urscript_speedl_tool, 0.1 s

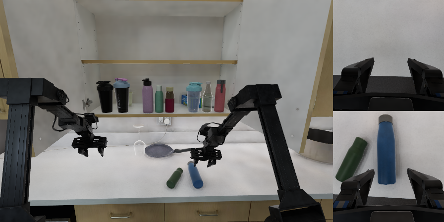R 184 511 826, -11 85 52, 99 8 7, 67. L -354 431 791, -1 86 51, 100 0 3, 68. Camera 627, 0 25 97, 100 0 0

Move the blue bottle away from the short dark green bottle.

speedl(in_tool([-0.022, -0.007, 0.010, 0.05, -0.09, 0.01]), a=5) # right
rq_move(0) # right
speedl(in_tool([-0.023, -0.002, 0.006, 0.00, -0.07, 0.00]), a=5) # left
rq_move(0) # left
